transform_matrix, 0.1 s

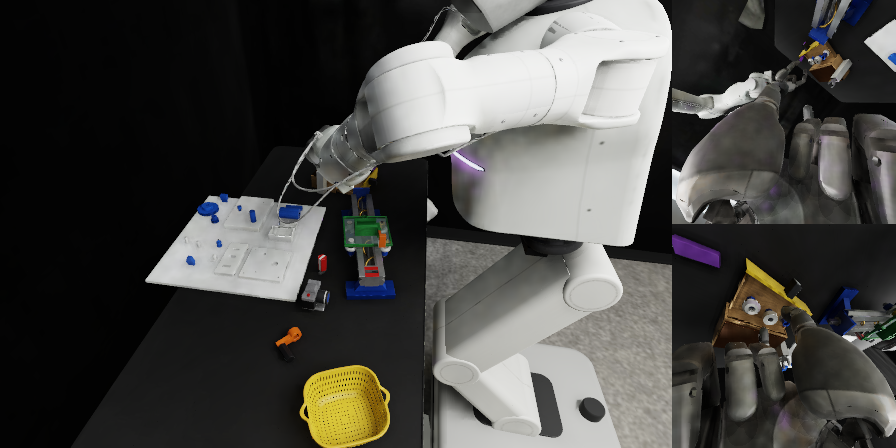R 377 -345 90, 1 10 -99, -95 32 2, 36, tips -49 -73 198, -45 -116 199, -24 -78 97, -5 -82 91, 16 -87 80. L 399 -44 264, -24 -67 -70, 94 -35 1, 41, tips -48 70 198, -46 119 198, -25 77 99, -5 79 94, 14 83 85. Camera 247 833 733, 15 -78 -61, -98 -19 0
right matrix: -0.323 -0.946 0.012 0.377 -0.941 0.322 0.105 -0.345 -0.103 0.023 -0.994 0.090; gripper: 0.036; thumb: -0.049 -0.073 0.198; index: -0.045 -0.116 0.199; middle: -0.024 -0.078 0.097; ring: -0.005 -0.082 0.091; little: 0.016 -0.087 0.080
left matrix: 0.252 0.937 -0.242 0.399 0.652 -0.349 -0.673 -0.044 -0.715 0.012 -0.699 0.264; gripper: 0.041; thumb: -0.048 0.070 0.198; index: -0.046 0.119 0.198; middle: -0.025 0.077 0.099; ring: -0.005 0.079 0.094; little: 0.014 0.083 0.085

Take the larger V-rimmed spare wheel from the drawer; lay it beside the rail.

right matrix: -0.595 -0.804 0.027 0.385 -0.798 0.594 0.099 -0.353 -0.095 0.037 -0.995 0.087; gripper: 0.038; thumb: -0.048 -0.074 0.198
left matrix: 0.251 0.937 -0.242 0.399 0.652 -0.348 -0.673 -0.044 -0.715 0.011 -0.699 0.263; gripper: 0.044; thumb: -0.048 0.071 0.198
